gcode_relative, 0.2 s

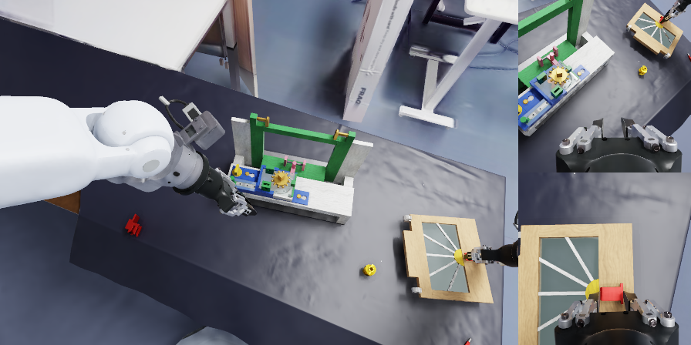R 531 -515 59, 17 5 -98, 24 -97 -1, 34. L 405 41 284, 14 -48 -87, -64 -71 29, 26. Camera 198 -45 898, 42 14 -90, 31 -95 0

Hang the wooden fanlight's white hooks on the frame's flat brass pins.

T1 G91 G1 X-6.8 Y20.5 Z15.0 A3.2 B-0.6 C-2.3 S21.2
T2 G91 G1 X0.0 Y0.0 Z0.0 A0.0 B0.0 C0.0 S26.1
